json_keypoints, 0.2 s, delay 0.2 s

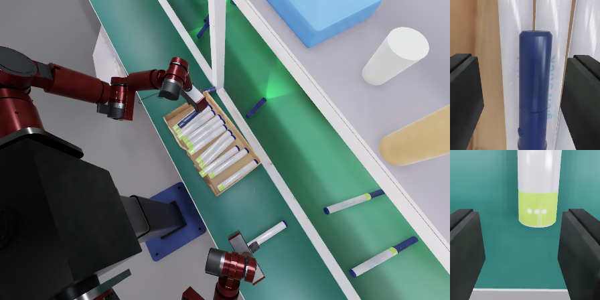R 359 -313 62, 5 0 -100, 1 -100 0, 38. L 468 294 91, 7 2 -100, 24 -97 0, 39. Camera 344 -169 940, 16 25 -96, 87 -49 2
{"right": {"points": [352.5, -314.0, 182.2, 358.4, -284.4, 62.5, 358.9, -342.3, 62.2]}, "left": {"points": [460.6, 292.6, 210.7, 475.5, 266.0, 91.0, 461.3, 323.0, 90.9]}}

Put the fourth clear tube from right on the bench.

{"right": {"points": [352.8, -305.7, 192.3, 359.0, -275.8, 72.7, 359.5, -334.0, 72.3]}, "left": {"points": [460.6, 292.8, 210.6, 475.4, 266.6, 90.9, 461.4, 322.6, 90.9]}}
